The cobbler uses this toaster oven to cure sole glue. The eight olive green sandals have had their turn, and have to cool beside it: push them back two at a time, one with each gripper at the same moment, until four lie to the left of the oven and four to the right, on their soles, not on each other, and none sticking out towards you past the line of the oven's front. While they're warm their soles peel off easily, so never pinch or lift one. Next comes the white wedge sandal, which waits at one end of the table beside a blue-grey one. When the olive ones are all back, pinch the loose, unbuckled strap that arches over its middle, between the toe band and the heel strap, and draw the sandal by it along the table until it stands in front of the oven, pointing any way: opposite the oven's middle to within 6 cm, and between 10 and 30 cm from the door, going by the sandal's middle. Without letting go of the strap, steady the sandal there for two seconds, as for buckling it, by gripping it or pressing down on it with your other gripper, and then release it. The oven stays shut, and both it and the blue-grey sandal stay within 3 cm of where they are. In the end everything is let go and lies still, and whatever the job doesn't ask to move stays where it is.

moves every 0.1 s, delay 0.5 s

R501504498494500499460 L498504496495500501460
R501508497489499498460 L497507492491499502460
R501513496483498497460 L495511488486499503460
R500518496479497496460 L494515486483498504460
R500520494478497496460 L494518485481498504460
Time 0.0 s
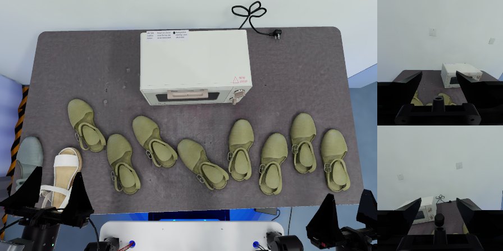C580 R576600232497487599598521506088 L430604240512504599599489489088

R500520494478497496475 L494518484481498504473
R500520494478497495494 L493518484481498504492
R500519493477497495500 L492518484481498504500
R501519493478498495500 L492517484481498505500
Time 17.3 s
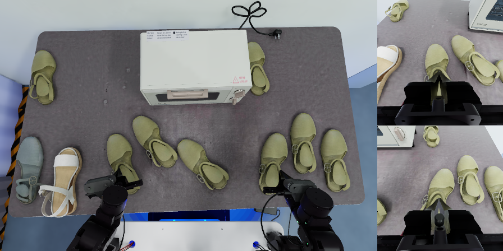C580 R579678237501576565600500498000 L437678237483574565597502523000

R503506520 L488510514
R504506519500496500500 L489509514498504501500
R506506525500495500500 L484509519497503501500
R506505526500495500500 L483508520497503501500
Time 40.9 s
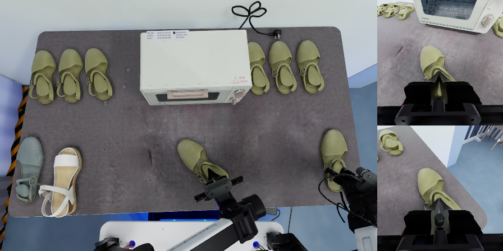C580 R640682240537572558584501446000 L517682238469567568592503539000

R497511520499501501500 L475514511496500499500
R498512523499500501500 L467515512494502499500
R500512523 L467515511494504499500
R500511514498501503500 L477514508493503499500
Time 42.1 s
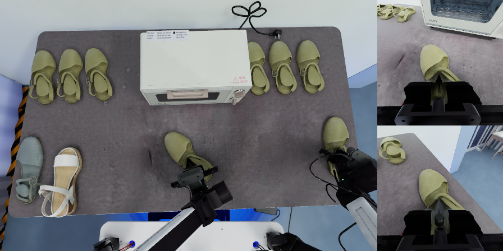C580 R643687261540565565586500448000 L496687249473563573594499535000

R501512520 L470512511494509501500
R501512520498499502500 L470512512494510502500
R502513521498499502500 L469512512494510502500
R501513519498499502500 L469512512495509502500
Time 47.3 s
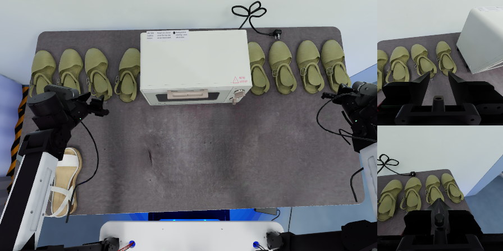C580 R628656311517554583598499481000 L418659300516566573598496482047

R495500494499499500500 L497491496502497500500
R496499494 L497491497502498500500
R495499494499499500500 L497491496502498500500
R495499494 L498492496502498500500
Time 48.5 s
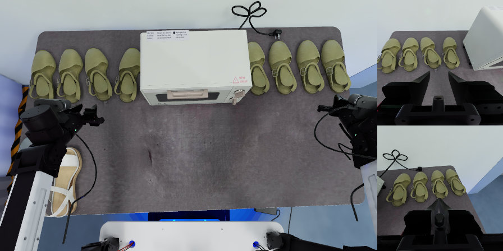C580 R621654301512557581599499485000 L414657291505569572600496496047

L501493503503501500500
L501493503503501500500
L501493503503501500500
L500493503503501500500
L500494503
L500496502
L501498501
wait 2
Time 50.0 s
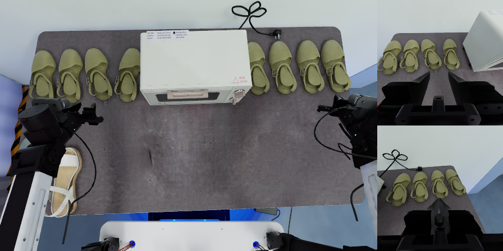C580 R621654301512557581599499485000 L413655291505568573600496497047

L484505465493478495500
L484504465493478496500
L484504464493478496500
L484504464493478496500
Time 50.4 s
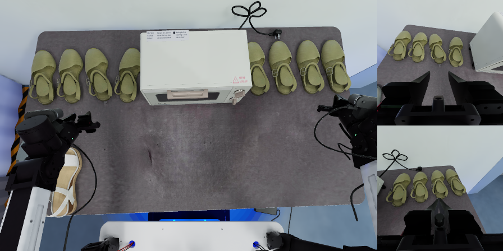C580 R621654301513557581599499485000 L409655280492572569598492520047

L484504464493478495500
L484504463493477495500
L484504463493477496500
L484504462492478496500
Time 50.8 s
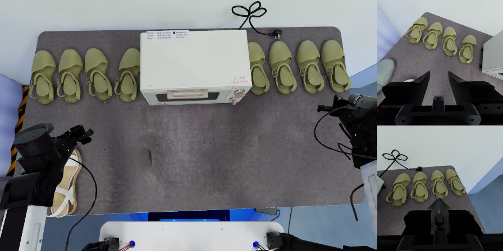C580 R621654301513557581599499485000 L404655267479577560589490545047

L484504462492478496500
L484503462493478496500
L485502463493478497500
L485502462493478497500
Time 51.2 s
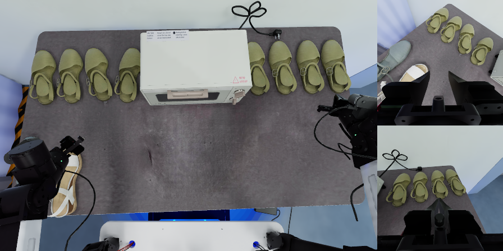C580 R621654301513557581599499485000 L399656254469583546573489568047

L486502464493479497500
L488501469494482498500
L490501474495485498500
L494500483496491499500
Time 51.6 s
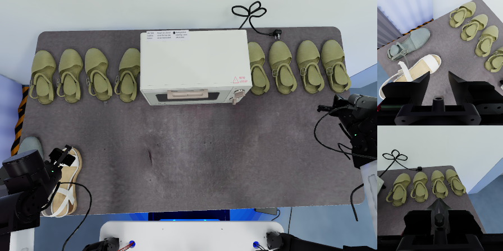C580 R621654301513557581599499485000 L394657241464588530552492585047

L495499486497492500500
L495500486497493500500
L494500485497492500500
L495500486497493500500
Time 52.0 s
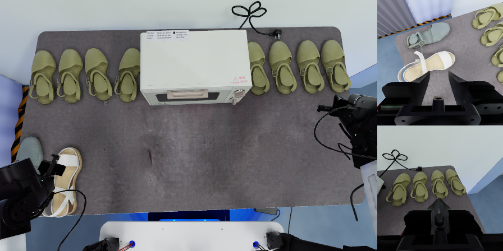C580 R621654301513557581599499485000 L391657231463591518533495594047

L495500487497494500500
L495499488497495500500
L495499488497495501500
L496500489497495501500
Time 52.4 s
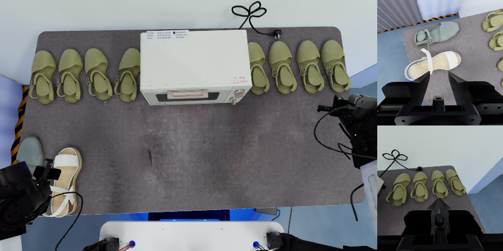C580 R621654301513557581599499485000 L389657227464592512524497597047

L497500492497496501500
L498500494498498501500
L499500495
L499499495
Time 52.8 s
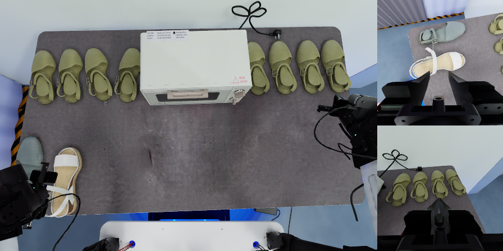C580 R621654301513557581599499485000 L388658224464593508518498598047

L499499496
L499500496
L499500496
L498500496
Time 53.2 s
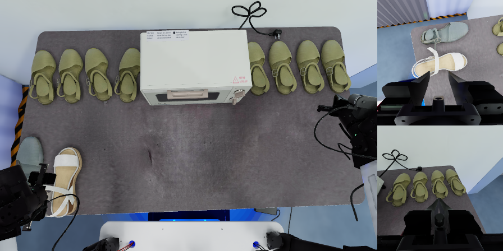C580 R621654301513557581599499485000 L388658223464593506515499599047

L498500496
L499500496
L499500496
L499500496
L499500496
L499500496
L499499496
L499499497
L499500498
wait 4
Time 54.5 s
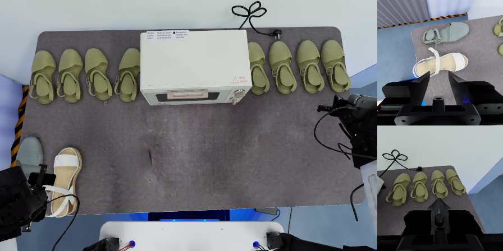C580 R621654301513557581599499485000 L388658222464593505515500599047

L494511500
L489523501499499500500
L486529504
L485528506
L487523507502500500500
L490520507
L495511505502501499460
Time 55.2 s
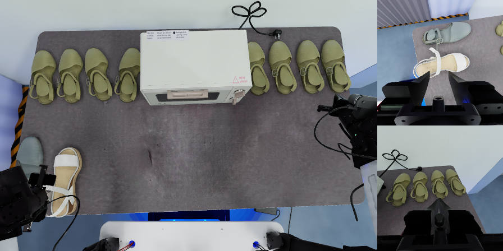C580 R621654301513557581599499485000 L386662221464593503513502599047

L499504504501501499460
L501500503501501500466
L502501503501501499485
L502501503501501499485
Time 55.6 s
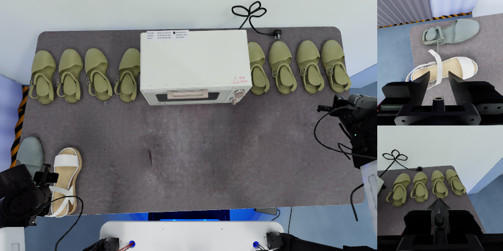C580 R621654301513557581599499485000 L381670222463593502512502599047

L501500503501501499485
L503498503501501497490
L504495503501501495490
L511496502501501494490
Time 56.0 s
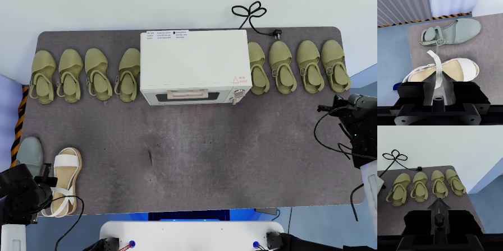C580 R621654301513557581599499485000 L380672222463593503512502599015

L518498502501501493490
L524499501501500495490
L524499501501500497490
L520499501
L515500500
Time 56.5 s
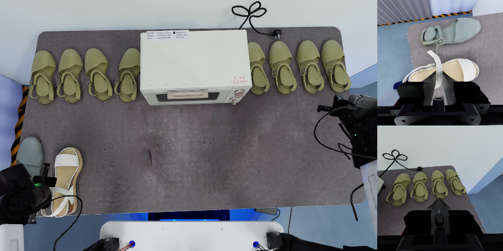C580 R621654301513557581599499485000 L381671222466594503512501599015

L513499500500500500490
L511499500500500501490
L510499500
L508499499
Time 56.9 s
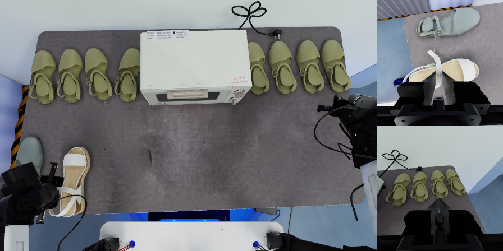C580 R621654301513557581599499485000 L389671223470595503513501599015

L508500499501500503490
L508501500501500505490
L506501500501499505490
L502499501501499503490
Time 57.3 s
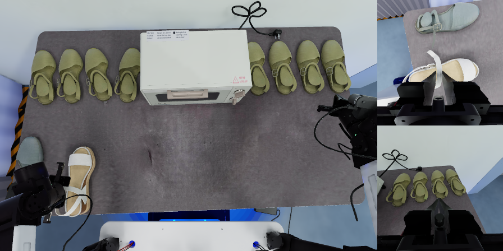C580 R621654301513557581599499485000 L393671223468595503513501599015

hold
hold
hold
hold
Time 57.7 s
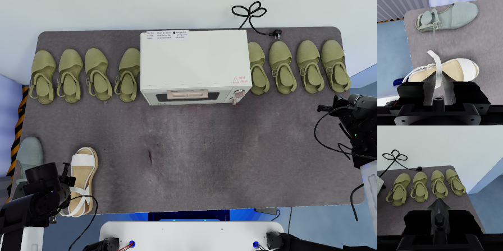C580 R621654301513557581599499485000 L395672223464593503514502599015

L502499506500505500490
L505499511500510500490
L510499518501516500490
L513499524502520499490
L516500526502523498490
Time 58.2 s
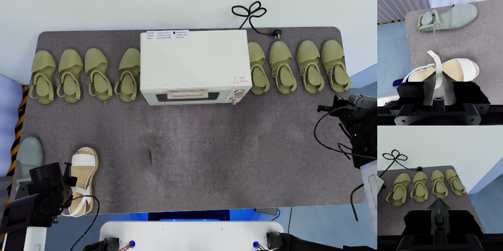C580 R621654301513557581599499485000 L395672223463593503513502599015

L518500525501524498490
L520500523501524499490
L521500522501523499490
L522500520501523498490
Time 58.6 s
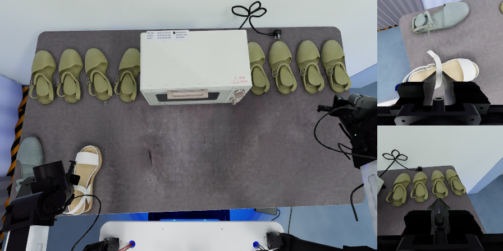C580 R621654301513557581599499485000 L398671227463593508529503596015

L523500519501523498490
L525500518502524498490
L526500517501524497490
R491501496499496500500 L527500514501524497490
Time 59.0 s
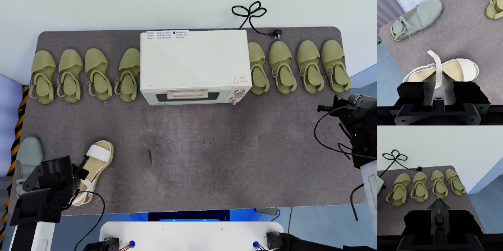C580 R621654301513557581599499485000 L403672234466593517552503586015

R481502491499493500500 L528500512501524498490
R470503487500489500500 L528500510501523498490
R464502486500487500500 L527500508501522497490
R473501490501489500500 L521500506501516497490
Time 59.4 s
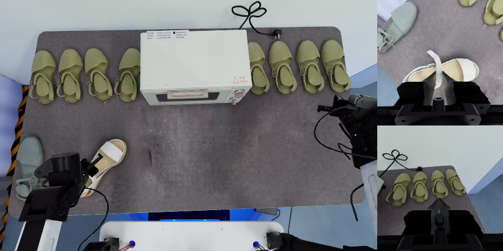C580 R621654301513557581599499485000 L411672240474593526575503566015

R472500489501489500500 L521500505501516497490
R469502486500488500500 L524500504501518497490
R473500489501490499500 L522500503502516497490
R472502489500489500500 L522500502501517497490
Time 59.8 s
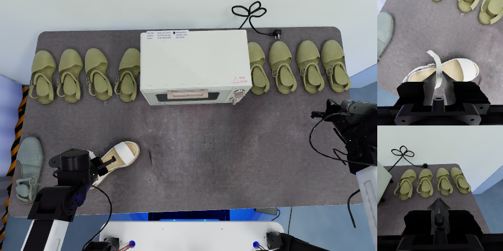C580 R613656297505558581600500494000 L419672243481593530589504546015

R468503487500488500500 L524499501501519497490
R472501488500490500500 L521499501501516497490
R472501488500490500500 L523499500501514497490
R469502486500488500500 L525500500501514497490
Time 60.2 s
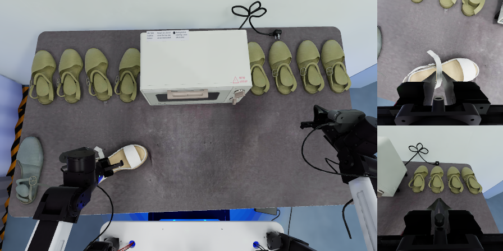C580 R603657292494558581600500508000 L424672243486593533596504528015

R472503487500489500500 L522500500501511497490
R471503487500489500500 L525500502501507496490
R468503485500488500500 L530499504501503497490
R473501488501490500500 L527499504501502496490
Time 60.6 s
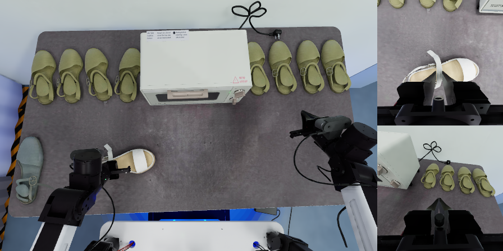C580 R591658287483558580598500521000 L431672243493593535600504509015

R473502487500490500500 L532499505501501496490
R470502486500489500500 L537499505500500497490
R472502487500489500500 L536499505501500497490
R475502488500490500500 L536500505501500496490
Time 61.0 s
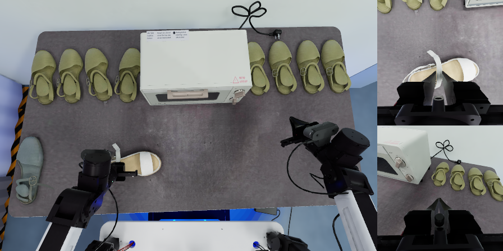C580 R580660281472559576594500534000 L439672243496593535600505500015

R474502487500490500500 L538499506
R472502486500490501500 L542499506500499497490
R481501490500493501500 L530499504500500497490
R482501491500493501500 L528500503
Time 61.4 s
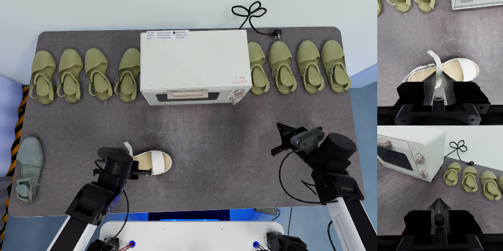C580 R571661277464559573590500545000 L449672244497593536600504498015

R477502489500492500500 L533500504
R472502486500489500500 L543500505
R481500490500493500500 L530500503500499497490
R481501490500493501500 L528501502
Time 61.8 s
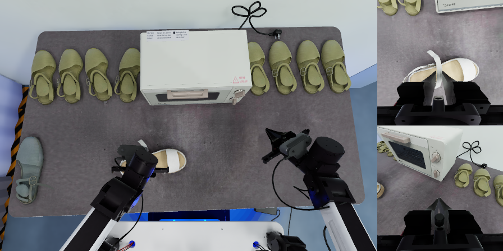C580 R562662272456559568584500554000 L462672246498593536600503498015

R477502488500491501500 L532501504
R472503486500490501500 L541501505
R469502485501488500500 L542500504
R466502483501487500500 L540500503
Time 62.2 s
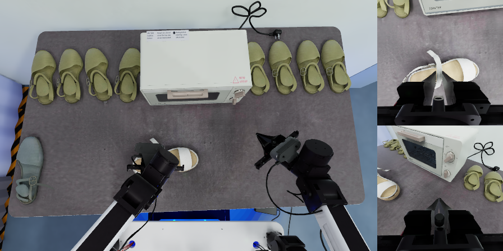C580 R555663269450559563578500562000 L473672248498593536600503498015

R474501487501490501500 L529501502
R477501489500491501500 L521502501
R478500490500492501500 L516503502
R478500489500492500500 L516503502
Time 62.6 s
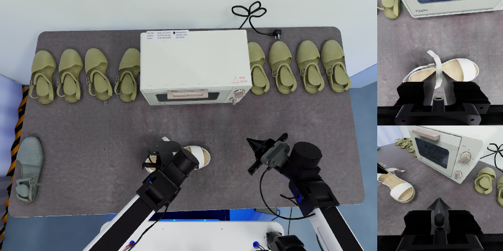C580 R546665264443560557571501570000 L485671250498593536600503498015

R483500491501493501500 L514503501
R489500494501495501500 L510502501
R491500495500496501500 L508503501
R490499495500496500500 L508503501
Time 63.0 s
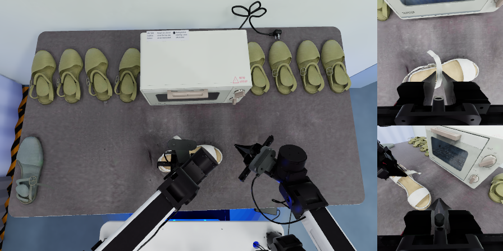C580 R535667258436560548561501579000 L496671251498593536600503499015

R490499495500496500500 L508503501
R492499496501497500500 L508502501
R493498496501497501500 L508502502
R493498497501497501500 L508503501
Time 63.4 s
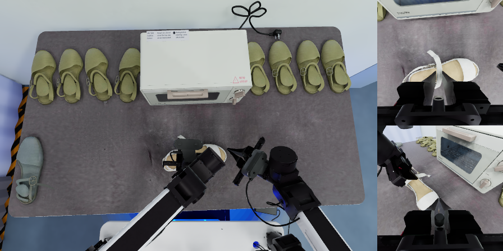C580 R530667256433560544556501583000 L499672251498593536600503499015

R494499497 L506503501
R496499497 L505502501
R498498498 L505502501
R499498499 L505503501
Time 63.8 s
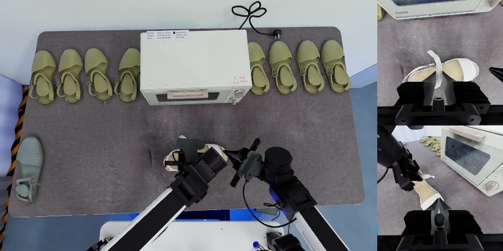C580 R527668254432560542553501585000 L500672251497593536600503499015

R499498499 L505502501
R499498499 L505502501
R499498499 L505503501
R499498499 L504503501
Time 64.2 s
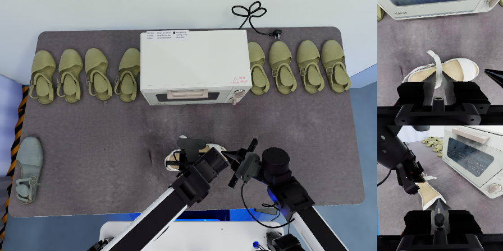C580 R526668254431560541551501586000 L501672252497593536600503499015

R499498499 L504503501
R499498499 L504503501
L505502501
L504502501
L504502501
L504502501
L504502501
L504502501
L504502501
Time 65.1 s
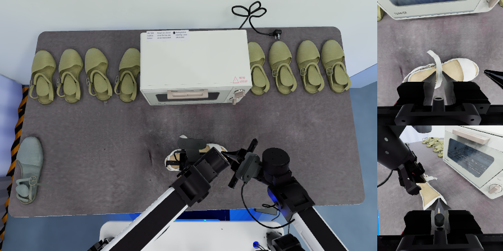C580 R526667253430559541551501586000 L501672252497593536600503499015

L504502500
L504502500
L504502500
L503502500
L503502500
L504502500
L504502500
L503502500
L503502500
R500514499 L503502500
R500525498 L503502500
R500522499 L503502500
R499515501 L503502500
R499514501 L503502500
R500516500 L503502500
R500512501 L503502500
R499509501 L503502500
R501510500 L503502500
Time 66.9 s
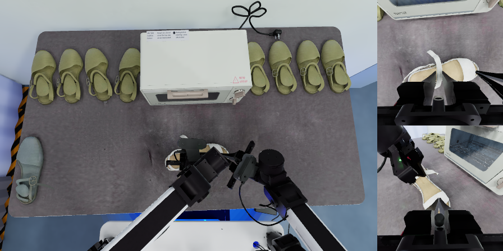C580 R526675252430560540551502586000 L501672252497593536600503499015

R502513499 L503502500
R502516497497501497500 L503502500
R503517497497501497500 L503501500
R503519495496501497500 L503502500
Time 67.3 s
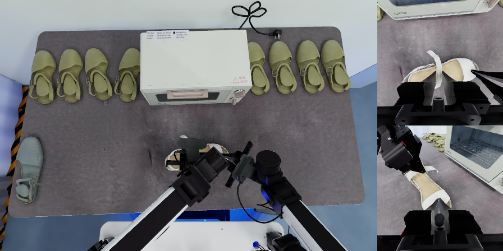C580 R525679252429558541550501586000 L501672252497593536600503499015

R504518494495502497500 L503502500
R505518493495502496500 L503501500
R505518493494502495500 L503502500
R505517493494502495500 L503502500
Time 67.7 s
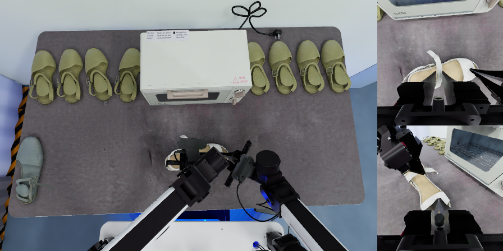C580 R524679254428555542549499587000 L501672252498593536600503499015

R506517493494502495500 L503502500
R506518493494502496500 L503501500
R505517493494502496500 L503502500
R505517493494502495500 L503502500
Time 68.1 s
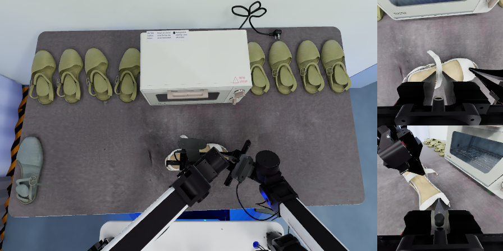C580 R524679254427553542549498587000 L501672252498593536600503499015

R506517493494502495500 L503502500
R506517493494502495500 L503501500
R505517493494502496500 L503502500
R505517493494502496500 L503502500
R505517493494502496500 L503502500
R506517493494502495500 L503502500
R506517493494502495500 L503502500
R506517493494502495500 L503501500
R505517493494502496500 L503502500
R505517493494502496500 L503502500
R505517493494502495500 L503502500
R505517493494502495500 L503502500
R506518493494502495500 L503502500
R506517493494502496500 L503502500
R505517493494502496500 L503502500
R505517493494502496500 L503502500
R506517493494502496500 L503502500
R506517493494502495500 L503502500
R505517493494502495500 L503502500
R506518493493502496500 L503502500
R506517493494502496500 L503502500
R505517493494502496500 L503502500
R505510493494502495500 L503502500500501498533
R505502493494502495500 L503502500500501499533
R507489491493502496500 L500491496499500500530
R507475493495501497500 L494482490499500503512
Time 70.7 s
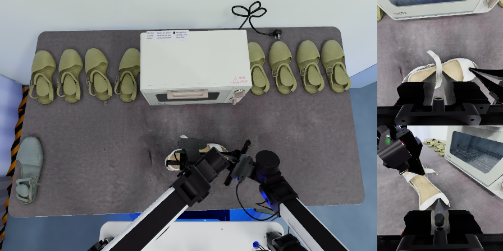C580 R524679254427553542549498587000 L502672252498593537600503499015

R511464493498501498526 L492470483499500503517
R517462490499501499526 L491461480499500503514
R524464484498500499540 L490454478499499504520
R528464480498499499534 L488453477498499505514
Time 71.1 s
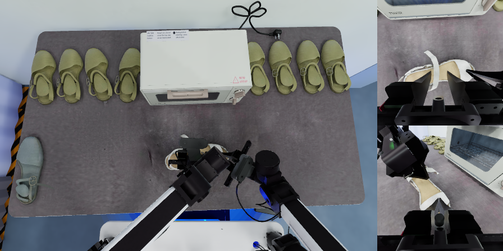C580 R525678252429558540550501587000 L504672253502593537600499499048

R526472481498499499540 L486460478498499505517
R521479483499499499537 L485468482498499506511
R511490489499499500522 L487484488499499506506
R504497495499499500507 L488496494499499506500
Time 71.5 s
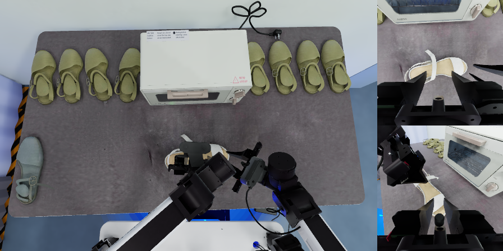C580 R529664250430558541551500586030 L505660248503593538600497498067

L489502497499499505500
L490501498499500505500
L490500498500500504500
L490500498500500504500
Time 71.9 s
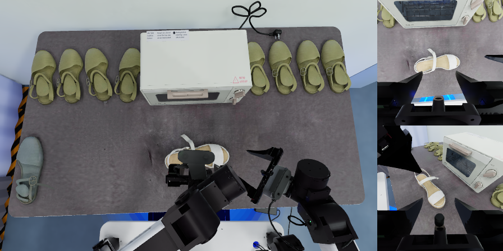C580 R538652245430559541551501586084 L505645242504593537600497498086

L490500499500500504500
L491498499500500504500
L491498499500500504500
L490498498500500504500
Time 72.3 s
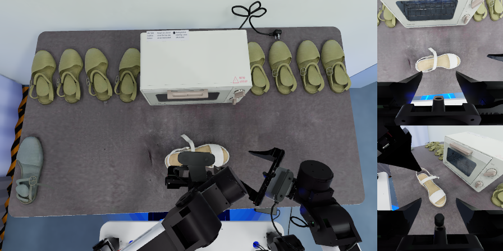C580 R539652244430559540551501586087 L505645241502593537600498498087

L490500498500500504500
L490500498500500504500
L491499499500500504500
L491498499500500504500
